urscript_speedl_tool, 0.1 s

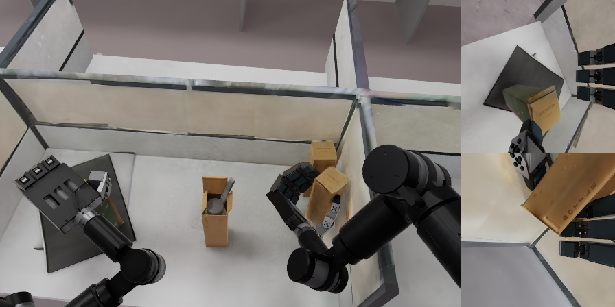R 264 853 500, 79 -40 47, 54 8 -84, 46, tips -109 -58 136, -123 -128 133, -87 -133 133, -62 -151 127. L -374 788 447, -6 99 15, -100 -6 1, 90, tips -109 51 140, -141 152 136, -115 172 136, -90 191 128. Camera 1032, 0 81 59, 100 0 0

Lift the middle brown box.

speedl(in_tool([0.000, 0.000, 0.000, 0.00, 0.00, 0.00]), a=5) # right
rq_move(156) # right
set_thumb([0.000, 0.000, 0.000]) # right
set_index([0.000, 0.000, 0.000]) # right
set_middle([0.000, 0.000, 0.000]) # right
set_ring([0.000, 0.000, 0.000]) # right
speedl(in_tool([0.000, 0.000, 0.000, 0.00, 0.00, 0.00]), a=5) # left
rq_move(56) # left
set_thumb([0.000, 0.000, 0.000]) # left
set_index([0.000, 0.000, 0.000]) # left
set_middle([0.000, 0.000, 0.000]) # left
set_ring([0.000, 0.000, 0.000]) # left
